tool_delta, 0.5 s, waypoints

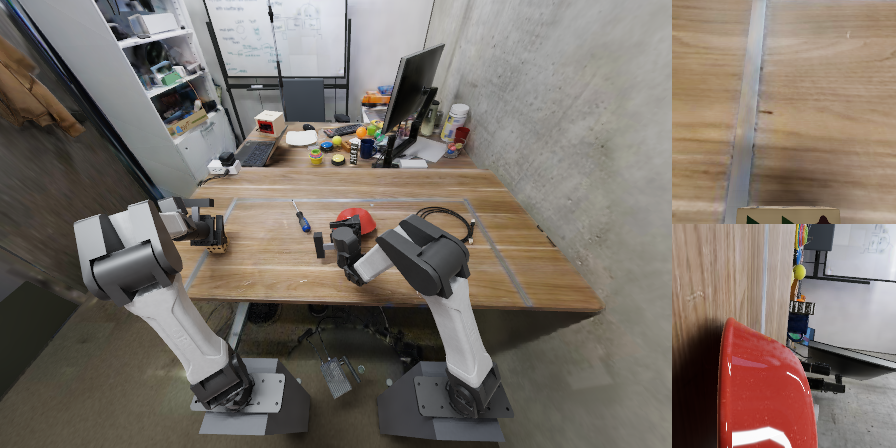R 71 558 533, 1 19 98, -8 -98 19, 54. L -435 605 488, 0 73 68, 100 -1 1, 55. Camera 632, -1 73 69, 100 1 0

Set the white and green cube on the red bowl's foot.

R499480490519501506515 L511499496501501498474
